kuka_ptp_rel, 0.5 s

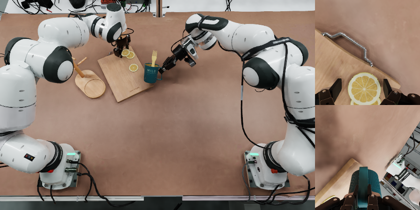R joints 28 54 0 -81 67 102 95, 471 1 101, -54 72 -43, -72 -14 68, 18. L joints -24 49 0 -84 4 132 -88, 651 238 26, 1 4 -100, 87 -50 -1, 76. Camera -93 14 1041, 35 1 -94, 0 -100 -1

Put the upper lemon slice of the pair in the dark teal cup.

R: PTP_REL {A1 0.00, A2 0.00, A3 -0.01, A4 0.00, A5 0.00, A6 -0.05, A7 0.00}
R: GRIP(0.0)
L: PTP_REL {A1 -0.94, A2 0.15, A3 1.06, A4 0.36, A5 -0.94, A6 -0.31, A7 0.51}
